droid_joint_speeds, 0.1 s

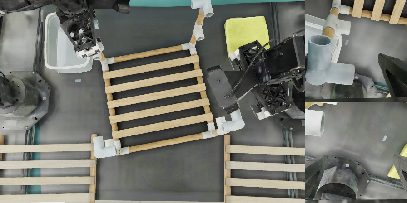R joints 5 -19 16 0 93 -16, -22 -210 261, 0 0 -100, 93 36 0, 78. L joints 20 -9 7 1 91 -2, 111 174 260, 1 0 -100, -93 -36 -1, 78. Camera -163 -1 811, 20 2 -98, 1 -100 -2

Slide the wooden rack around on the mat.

[-0.01, 0.00, 0.00, 0.00, 0.00, -0.01, 0.00, 0.00, 0.00, 0.00, 0.00, 0.00, 0.00, 0.01]
